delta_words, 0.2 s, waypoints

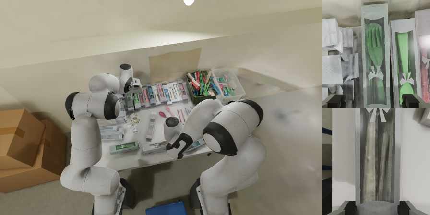R 49 1076 434, 2 100 0, -21 1 98, 38. L -261 1041 803, -10 99 -2, 98 10 17, 62. Camera 1148, -1 84 55, 100 2 0

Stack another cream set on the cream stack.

R left 1 down 4 away 3 cw 1 tipleft 1 close 38 L right 1 up 1 near 1 tipaway 0 open 1
